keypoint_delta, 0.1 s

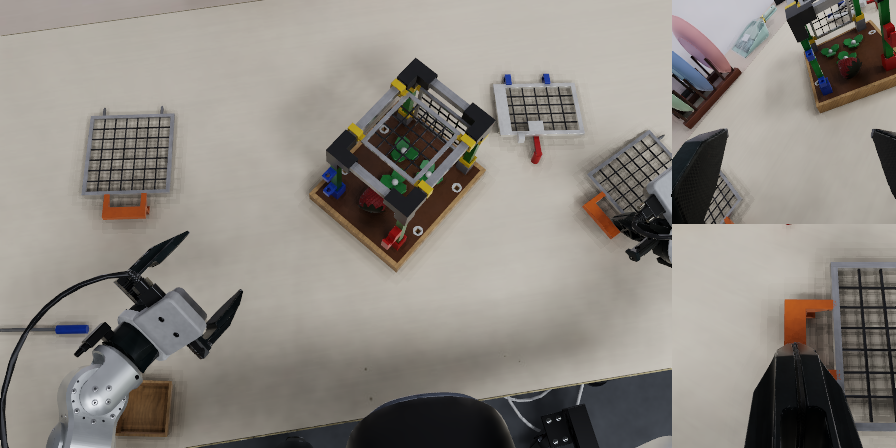R 359 885 271, -48 73 49, 79 13 59, 0. L -136 763 181, 56 31 77, 63 44 -64, 82. Camera 938, 0 96 29, 100 0 0

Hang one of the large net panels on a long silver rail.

R504503496501502499501502499 L429497494539460461525533488
